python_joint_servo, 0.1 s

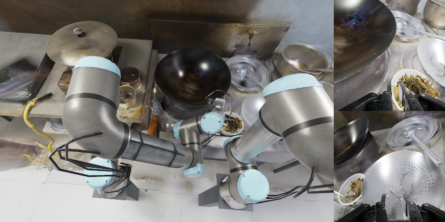R joints 9 -93 121 -89 -55 76, 332 -556 115, 50 49 -71, 35 -87 -36, 34. L joints 8 -78 124 -164 -59 -239, 346 -214 101, 57 -35 -75, -32 -93 19, 18. Camera -122 42 888, 51 2 -86, 8 -100 2
right.servo_j([0.160, -1.619, 2.114, -1.545, -0.960, 1.321])
right.gripper.move(0.034)
left.servo_j([0.139, -1.367, 2.157, -2.870, -1.028, -4.168])
left.gripper.move(0.018)

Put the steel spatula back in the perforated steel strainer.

right.servo_j([0.157, -1.628, 2.104, -1.525, -0.960, 1.318])
right.gripper.move(0.033)
left.servo_j([0.133, -1.389, 2.159, -2.850, -1.025, -4.174])
